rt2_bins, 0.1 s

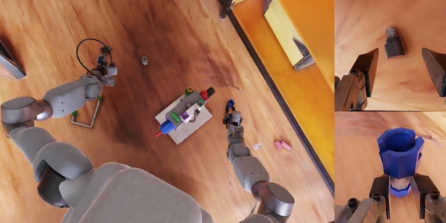R 565 -121 24, 77 39 -50, 46 -89 1, 21. L 482 543 74, 67 30 -67, -63 -24 -74, 47. Camera 122 3 1427, 19 10 -98, 46 -89 0

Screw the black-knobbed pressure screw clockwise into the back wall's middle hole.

0 128 128 128 128 128 128 255 131 133 126 124 129 137 139
